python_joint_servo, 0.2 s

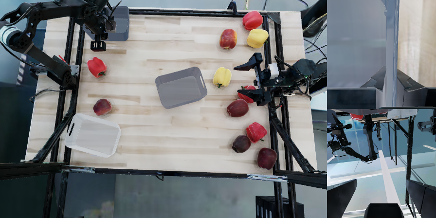R joints 16 1 2 4 12 5, -34 -224 218, -8 99 9, -99 -9 10, 80. L joints 57 87 45 -38 4 58, 217 303 39, 9 -17 -98, -100 0 -9, 3. Camera -309 25 959, 21 1 -98, 3 -100 0
right.servo_j([0.285, 0.012, 0.026, 0.065, 0.218, 0.080])
right.gripper.move(0.080)
left.servo_j([0.997, 1.523, 0.777, -0.665, 0.072, 1.017])
left.gripper.move(0.003)

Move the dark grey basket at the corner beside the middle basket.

left.gripper.move(0.000)
